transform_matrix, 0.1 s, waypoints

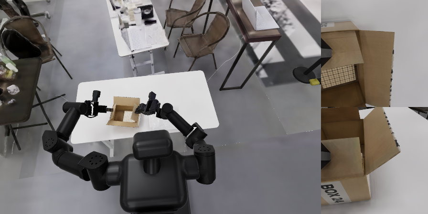R 477 125 146, 22 66 -72, -21 -68 -70, 0. L 500 316 153, 30 -50 -81, -31 -85 42, 0. Camera -102 -39 1286, 47 -1 -88, -7 -100 -2
right matrix: 0.953 -0.213 0.217 0.477 -0.303 -0.684 0.664 0.125 0.007 -0.698 -0.716 0.146; gripper: 0.000
left matrix: 0.902 -0.313 0.298 0.500 -0.130 -0.854 -0.503 0.316 0.412 0.415 -0.811 0.153; gripper: 0.000

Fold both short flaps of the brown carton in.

right matrix: 0.953 -0.216 0.214 0.478 -0.304 -0.685 0.662 0.141 0.003 -0.696 -0.718 0.132
left matrix: 0.902 -0.320 0.290 0.495 -0.141 -0.854 -0.502 0.296 0.408 0.411 -0.815 0.138
